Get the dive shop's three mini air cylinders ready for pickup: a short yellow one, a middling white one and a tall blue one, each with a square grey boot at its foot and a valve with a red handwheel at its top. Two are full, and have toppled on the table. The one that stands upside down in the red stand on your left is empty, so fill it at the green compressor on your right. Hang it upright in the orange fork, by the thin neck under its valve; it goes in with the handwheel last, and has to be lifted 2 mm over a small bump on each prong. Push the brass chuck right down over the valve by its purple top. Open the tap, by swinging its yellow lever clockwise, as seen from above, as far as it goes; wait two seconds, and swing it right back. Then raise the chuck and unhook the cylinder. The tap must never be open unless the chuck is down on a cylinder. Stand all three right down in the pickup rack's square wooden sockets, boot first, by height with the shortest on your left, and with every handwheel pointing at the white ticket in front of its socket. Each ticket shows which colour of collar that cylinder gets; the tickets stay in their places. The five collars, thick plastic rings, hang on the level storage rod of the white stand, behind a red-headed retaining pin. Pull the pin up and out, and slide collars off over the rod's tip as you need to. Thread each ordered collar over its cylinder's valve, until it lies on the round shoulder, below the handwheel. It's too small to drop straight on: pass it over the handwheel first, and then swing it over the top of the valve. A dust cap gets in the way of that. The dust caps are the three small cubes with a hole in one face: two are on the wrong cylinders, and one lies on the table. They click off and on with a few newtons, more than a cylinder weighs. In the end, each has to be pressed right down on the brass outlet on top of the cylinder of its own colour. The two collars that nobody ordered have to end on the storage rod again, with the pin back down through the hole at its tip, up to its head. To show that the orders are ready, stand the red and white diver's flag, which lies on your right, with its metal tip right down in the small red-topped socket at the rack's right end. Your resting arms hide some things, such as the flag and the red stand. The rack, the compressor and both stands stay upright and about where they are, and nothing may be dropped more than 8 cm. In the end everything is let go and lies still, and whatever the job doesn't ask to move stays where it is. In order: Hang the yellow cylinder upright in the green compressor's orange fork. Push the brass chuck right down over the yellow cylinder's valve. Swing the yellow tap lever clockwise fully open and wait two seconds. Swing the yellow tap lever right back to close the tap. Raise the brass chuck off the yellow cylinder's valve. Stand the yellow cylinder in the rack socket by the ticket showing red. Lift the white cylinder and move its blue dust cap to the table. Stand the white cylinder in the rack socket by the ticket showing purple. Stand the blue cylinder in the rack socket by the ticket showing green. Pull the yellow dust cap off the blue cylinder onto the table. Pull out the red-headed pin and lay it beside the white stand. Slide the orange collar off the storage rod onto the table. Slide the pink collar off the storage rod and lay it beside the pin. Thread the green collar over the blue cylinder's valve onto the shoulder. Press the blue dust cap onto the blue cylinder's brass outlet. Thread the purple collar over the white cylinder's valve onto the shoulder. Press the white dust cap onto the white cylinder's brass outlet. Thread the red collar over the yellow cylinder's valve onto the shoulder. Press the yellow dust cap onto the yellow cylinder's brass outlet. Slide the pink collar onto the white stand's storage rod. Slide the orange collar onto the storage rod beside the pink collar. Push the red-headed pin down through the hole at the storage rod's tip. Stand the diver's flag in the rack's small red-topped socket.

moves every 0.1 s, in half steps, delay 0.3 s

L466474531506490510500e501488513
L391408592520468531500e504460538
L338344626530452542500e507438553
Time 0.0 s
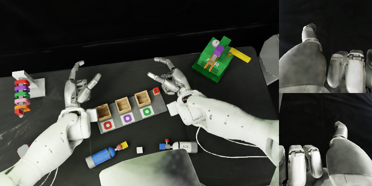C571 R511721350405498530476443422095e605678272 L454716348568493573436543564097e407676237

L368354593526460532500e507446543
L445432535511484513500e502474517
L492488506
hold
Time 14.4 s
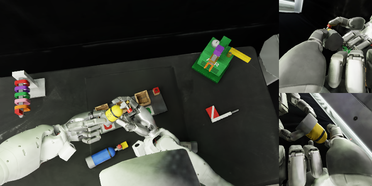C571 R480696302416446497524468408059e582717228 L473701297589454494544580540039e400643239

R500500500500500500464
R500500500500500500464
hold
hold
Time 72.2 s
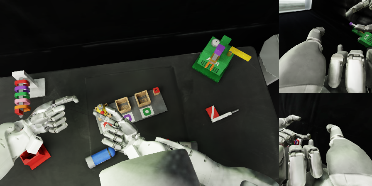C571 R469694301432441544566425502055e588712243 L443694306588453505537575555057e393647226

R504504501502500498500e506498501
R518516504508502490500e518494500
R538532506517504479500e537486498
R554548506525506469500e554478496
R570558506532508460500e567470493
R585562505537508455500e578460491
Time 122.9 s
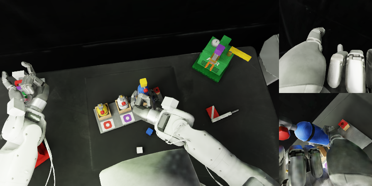C571 R503733333490527596600501510039e592711242 L397692338447459574566534567055e404690207

R500514500e508494510
R500512500e508492510
R500510500
R500510500
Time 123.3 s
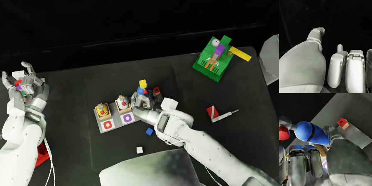C571 R503736333490527596599501510039e592711242 L397692338447459574566534567055e404690207

R502510500
R502508500
R500508500
R500508500
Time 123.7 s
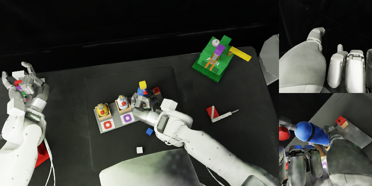C571 R503738333490527596599501510039e593710243 L397692338447459574566534567055e404690207

R500506500
R500506500
R502506500e506494508
R502506500e506494508
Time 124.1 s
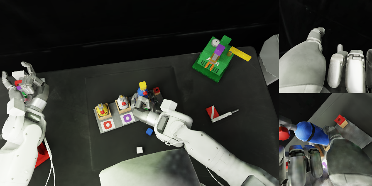C571 R503739333490527596599500510039e593710243 L397692338447459574566534567055e404690207

R500508500
R500508500
R500508500
R500508500
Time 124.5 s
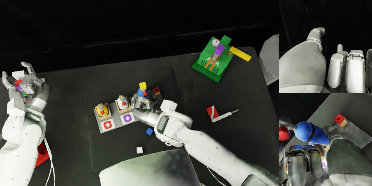C571 R503740333490527596599501510039e593710243 L397692338447459574566534567055e404690207

R502506500
R502504502
R500502500
hold
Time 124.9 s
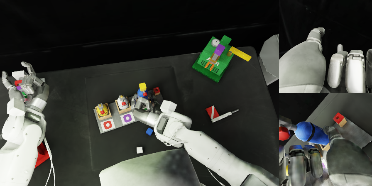C571 R503742333490527596599501510039e593710243 L397692338447459574566534567055e404690207

hold
L503498503e500500502
L511494507499502506500e499498506
L524490512499506512500e500496510
L537486519502508519500e498496516
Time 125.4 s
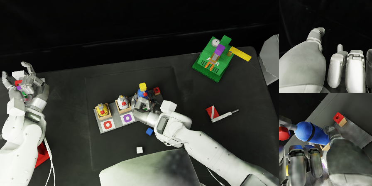C571 R503742333490527596599501510039e593710243 L398692338447458574566534567055e404690208

L550482524503510523500e499494522
L560476526504514530500e498492526
L570472528504516536500e499488531
L580470528505516540500e498486534
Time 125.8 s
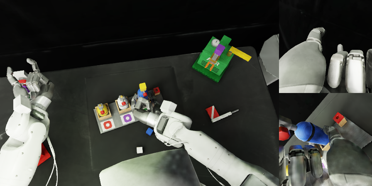C571 R503742333490527596599501510039e593710243 L405689341457452576565542563055e403689211

L588468528506516544500e498482538
L595466525509518549500e499478541
L600466522510520554500e499476541
L603468517514520558500e499472543
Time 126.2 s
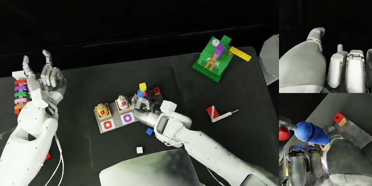C571 R503742333490527596599501510039e593710243 L424682348488438577555561557055e403685219

L604472511517520561500e499466543
L603476507518520564500e497462542
L600482500520520566500e497458540
L594488494522518568500e498456536
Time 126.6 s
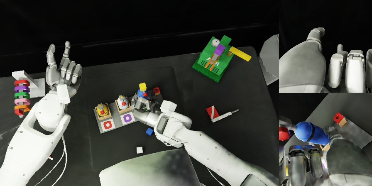C571 R503742333490527596599500510039e593710243 L444677351523433571536573558055e403680226

L586496491523518571500e498452534
L577504487525518571500e499450533
L565512484527518570500e500448529
L553518483527518570500e501446525
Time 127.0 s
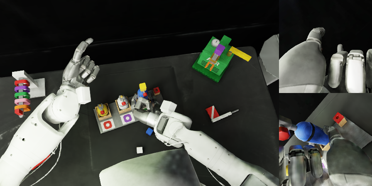C571 R503742333490527596599500510039e593710243 L464675350565447554506574567055e402670234

L538524484527518570500e500444520
L522528482528518568500e500444516
L510530484526516565500e499446512
L497532485525514563500e500446508
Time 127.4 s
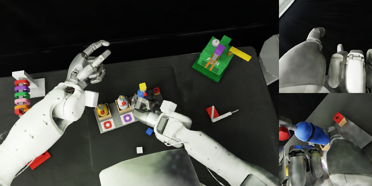C571 R503742333490527596599500510039e593710243 L476679346592481535481555581055e402659240

L485534486523514561500e501448504
L474532490522514558500e502452502
L467528491521514554500e502456500
L465524492518512547500e502458498
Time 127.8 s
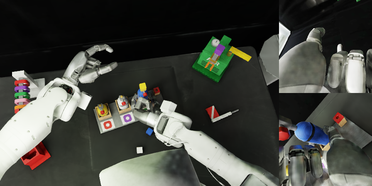C571 R503742333490527596599500510039e593710243 L474687342594526523471523593055e402647242

L462520494515510542500e503464497
L462516496514508538500e501468496
L464514498511506531500e501474496
L470510497507506524500e501480496
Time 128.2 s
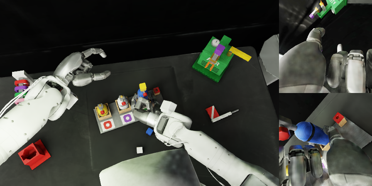C571 R503742333490527596599500510039e593710243 L468692340583552520475503597055e402639241

L478506497504504517500e501484496
L488502497504502509500e500490498
Le500496500
hold
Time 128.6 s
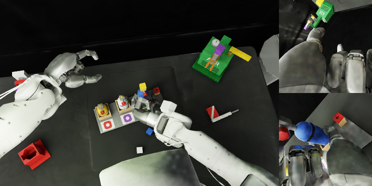C571 R503742333490527596599500510038e593710243 L461695340573566521479493597055e402635241

hold
hold
hold
L508502500501504504500e505498505
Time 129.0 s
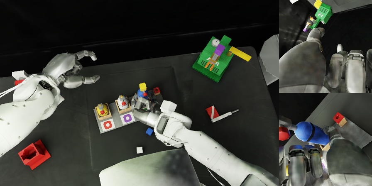C571 R503742333490527596599500510038e593710243 L460695340572566521479492597055e403633241

L529506498505514513500e516490518
L556510496510524527500e532478532
L577514493518536539500e546468543
L591518488522546548500e561460549
L596522483526552557500e574454552
L593526480532556560500e588450548
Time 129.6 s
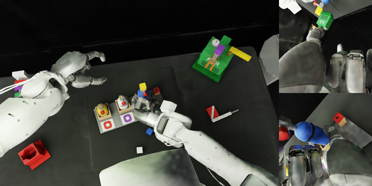C571 R503742333490527596599500510038e593710243 L471697339561578515499481598055e410629247

L585528478533562563500e597450542
L573528477533562563500e601452533
L561526477532562560500e603456523
L548524480528560556500e599462516
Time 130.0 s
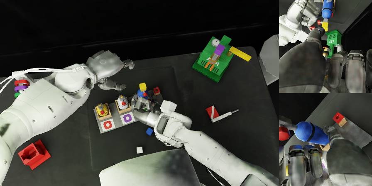C571 R503742333490527596599500510038e593710243 L490702335528595516550472582055e427620256

L534522485525554551500e590470508
L523518487521544542500e575476503
L516510491516532530500e556484498
L507506495508518518500e533492499
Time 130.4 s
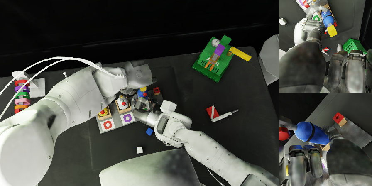C571 R503742333490527596599500510038e593710243 L501708330497595532588488545055e446612260

L502502500503506507500e513498499
hold
hold
hold
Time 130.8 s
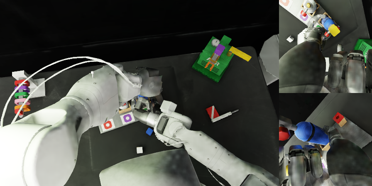C571 R503742333490527596599500510038e593710243 L503709329489591540595499530055e455609260

hold
L499510504502504500493
L498518508504506501493
L498522508504504501491e473528512
L498522508504504499495e462532514
L493520511
